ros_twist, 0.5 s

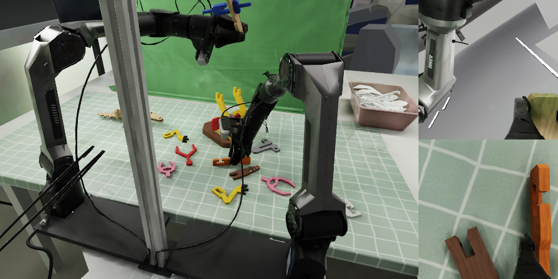R 291 -78 26, -12 33 -94, 93 36 1, 32. L 300 -77 399, 1 -100 -8, 83 -4 56, 24. Camera -390 -207 531, 81 25 -54, 29 -96 0

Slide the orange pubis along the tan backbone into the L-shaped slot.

right_twist: {linear: {x: -0.002, y: 0.004, z: -0.017}, angular: {x: 0.00, y: 0.00, z: 0.00}}
right_gripper: {position: 0.032}
left_twist: {linear: {x: 0.000, y: 0.000, z: 0.000}, angular: {x: 0.00, y: 0.00, z: 0.00}}
left_gripper: {position: 0.000}
